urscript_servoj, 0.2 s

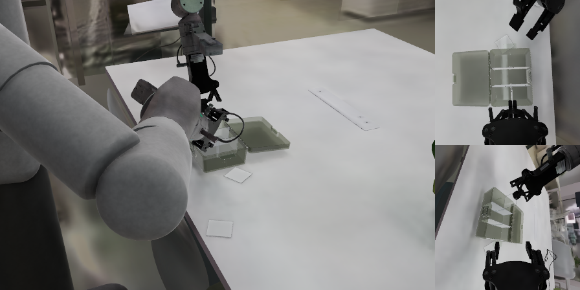R joints 54 48 -89 -113 -5 25 7, 426 -6 120, 58 62 -53, 61 11 79, 58. L joints -102 39 128 -82 -54 18 -48, 459 149 97, 1 -38 -92, -100 1 -1, 1. Camera 82 -830 613, 34 79 -51, 92 -39 0
servoj([0.9365, 0.8308, -1.5499, -1.9759, -0.0833, 0.4385, 0.1252]) # right
rq_move(44) # right
servoj([-1.7873, 0.6883, 2.2417, -1.4344, -0.9354, 0.3093, -0.8410]) # left
rq_move(251) # left

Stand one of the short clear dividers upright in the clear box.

servoj([-1.7777, 0.6849, 2.2429, -1.4268, -0.9349, 0.3045, -0.8373]) # left
rq_move(255) # left
